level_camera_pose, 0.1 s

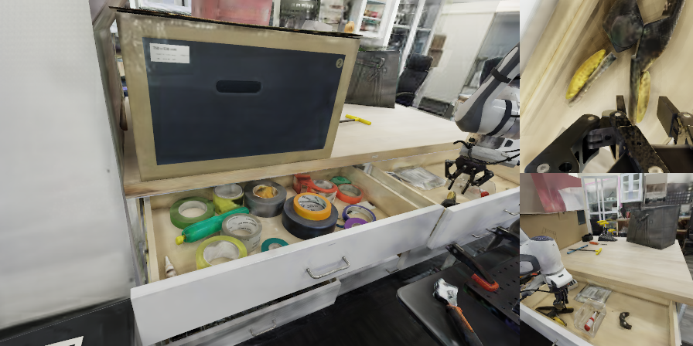R 731 409 747, 0 100 -1, -84 0 55, 37. Camera 313, 4 48 88, 100 -9 0
R683602437500600499416500555037

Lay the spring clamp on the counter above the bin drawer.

R683604437500600500417500555037
